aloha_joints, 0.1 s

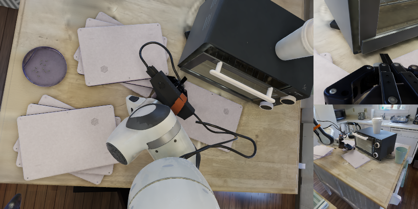R joints 37 36 -29 -129 -108 139 -14, 586 -79 31, 60 -67 -44, -74 -67 1, 2. Camera 454 202 735, 7 -26 -96, -3 -97 26
[0.639, 0.627, -0.512, -2.252, -1.891, 2.425, -0.238, 0.02]

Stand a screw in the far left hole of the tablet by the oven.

[0.638, 0.625, -0.508, -2.254, -1.891, 2.422, -0.229, 0.00]
